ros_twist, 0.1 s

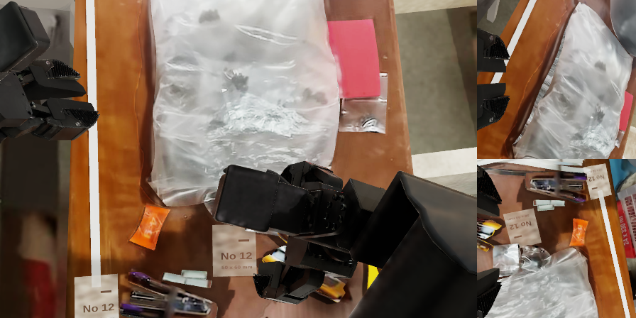R 345 -38 53, 10 37 -92, 99 -12 6, 66. L 474 193 61, 34 -47 -82, -83 -56 -2, 14. Camera 187 -21 917, 27 3 -96, 11 -99 0

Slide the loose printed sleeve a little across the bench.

right_twist: {linear: {x: -0.034, y: 0.037, z: -0.025}, angular: {x: -0.12, y: 0.08, z: 0.31}}
right_gripper: {position: 0.066}
left_twist: {linear: {x: 0.002, y: -0.004, z: -0.022}, angular: {x: 0.06, y: 0.05, z: -0.17}}
left_gripper: {position: 0.007}
